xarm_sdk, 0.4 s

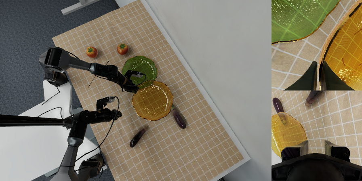R 244 -121 163, 53 -16 -83, -79 26 -56, 35. L 399 -34 91, 33 -44 -83, 51 -66 55, 3. Camera 312 -214 942, 11 21 -97, 88 -47 0
right.set_servo_cartesian([243.7, -121.2, 163.1, -146.2, 0.7, -107.7])
right.set_gripper_position(295)
left.set_servo_cartesian([399.0, -34.4, 91.5, 146.5, 0.5, 37.0])
left.set_gripper_position(28)

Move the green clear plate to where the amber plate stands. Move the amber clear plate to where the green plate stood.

right.set_servo_cartesian([245.3, -124.4, 162.3, -145.7, 0.1, -107.8])
right.set_gripper_position(302)
left.set_servo_cartesian([388.8, -65.1, 54.9, 145.8, 0.1, 32.5])
left.set_gripper_position(0)
